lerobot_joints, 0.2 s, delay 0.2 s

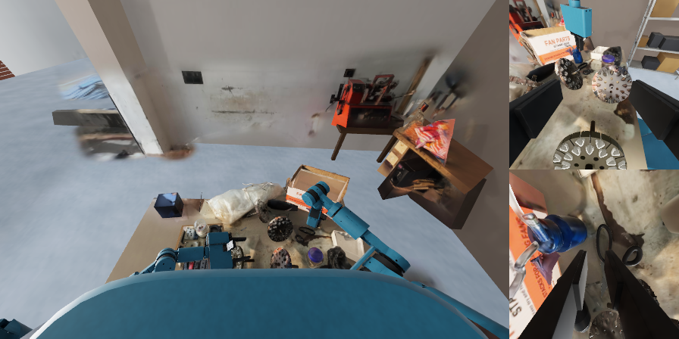R joints 131 -93 48 59 16 -94 -26, 506 -311 120, 6 -12 -99, -88 46 -11, 18. L joints -80 -76 138 -110 -45 36 48, 331 44 205, 23 -90 -37, -97 -25 0, 71. Torso joints 432. Base. Camera 60 1 936, 72 0 -70, -1 -100 0
{"right_j1.pos": 131.0, "right_j2.pos": -92.8, "right_j3.pos": 48.4, "right_j4.pos": 58.9, "right_j5.pos": 16.3, "right_j6.pos": -94.2, "right_j7.pos": -26.4, "right_grip.pos": 25, "left_j1.pos": -79.9, "left_j2.pos": -76.3, "left_j3.pos": 138.5, "left_j4.pos": -110.3, "left_j5.pos": -45.3, "left_j6.pos": 35.7, "left_j7.pos": 48.1, "left_grip.pos": 99, "t1.pos": 431.6, "forward.pos": 0.0, "left.pos": 0.0, "turn_left.pos": 0.0}

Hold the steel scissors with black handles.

{"right_j1.pos": 132.8, "right_j2.pos": -93.7, "right_j3.pos": 47.7, "right_j4.pos": 55.8, "right_j5.pos": 17.7, "right_j6.pos": -94.9, "right_j7.pos": -28.2, "right_grip.pos": 26, "left_j1.pos": -81.8, "left_j2.pos": -76.4, "left_j3.pos": 140.9, "left_j4.pos": -105.9, "left_j5.pos": -54.9, "left_j6.pos": 28.8, "left_j7.pos": 56.0, "left_grip.pos": 99, "t1.pos": 431.6, "forward.pos": 0.0, "left.pos": 0.0, "turn_left.pos": 0.0}
